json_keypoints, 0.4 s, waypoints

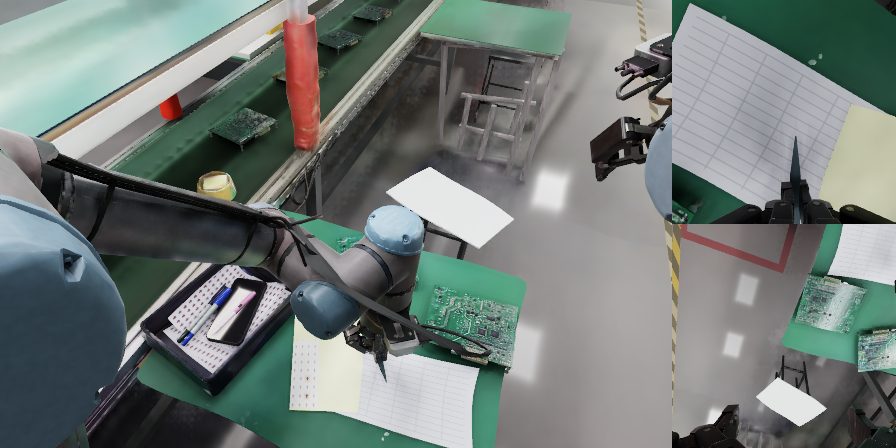R 374 -377 421, 47 -1 -88, 0 100 -1, 88. L 313 -91 43, 0 0 -100, -33 94 0, 8. Camera -100 -66 756, 71 9 -70, 12 -99 0
{"right": {"points": [318.0, -375.7, 527.5, 374.0, -430.6, 421.9, 373.9, -323.0, 420.7]}, "left": {"points": [313.9, -91.1, 162.9, 308.9, -77.8, 43.0, 318.1, -103.9, 42.9]}}

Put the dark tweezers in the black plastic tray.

{"left": {"points": [327.8, 6.5, 217.4, 328.1, 19.0, 97.6, 328.7, -1.1, 97.2]}}
